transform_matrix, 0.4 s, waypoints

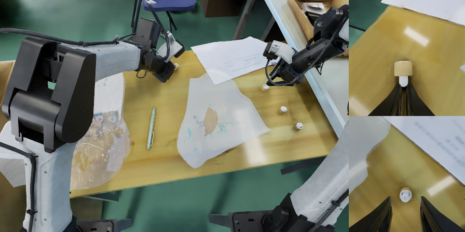R 425 -344 60, 17 32 -93, 87 -50 -1, 39. L 507 -10 14, 41 -48 -78, -76 -65 0, 10. Camera 52 12 551, 45 -5 -89, -5 -100 3
right matrix: 0.464 0.869 0.173 0.425 0.806 -0.495 0.323 -0.344 0.366 -0.010 -0.930 0.060; gripper: 0.039
left matrix: 0.501 -0.763 0.408 0.507 -0.594 -0.646 -0.479 -0.010 0.629 -0.002 -0.777 0.014; gripper: 0.010

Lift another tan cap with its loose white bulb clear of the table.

right matrix: 0.468 0.866 0.173 0.423 0.804 -0.499 0.323 -0.347 0.367 -0.012 -0.930 0.034
left matrix: 0.500 -0.764 0.408 0.507 -0.594 -0.645 -0.480 -0.010 0.630 -0.002 -0.777 0.014; gripper: 0.019
